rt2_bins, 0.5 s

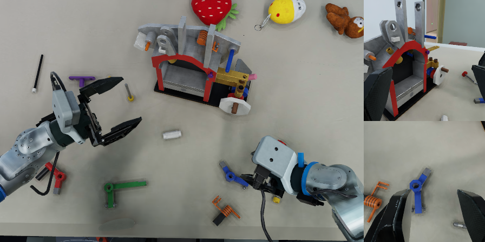R 215 -177 74, 34 59 -74, 88 -47 4, 49. L 306 55 180, 45 -89 10, -89 -45 1, 81. Camera 80 -42 663, 36 0 -93, 0 -100 0

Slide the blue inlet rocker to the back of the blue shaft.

0 116 128 124 117 138 142 99 128 128 128 128 128 128 1
